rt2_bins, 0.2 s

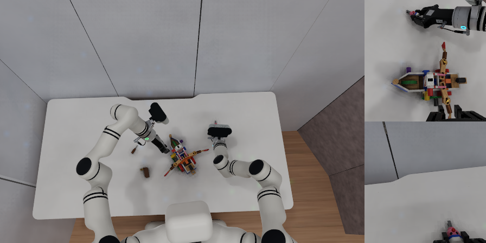R 516 -160 25, 72 -6 -69, -9 -100 0, 24. L 375 85 176, -15 -38 -91, -83 -45 33, 21. Camera 68 22 1350, 34 -1 -94, -3 -100 0

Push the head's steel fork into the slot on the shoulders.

0 124 134 140 145 131 114 222 116 135 120 115 142 128 167
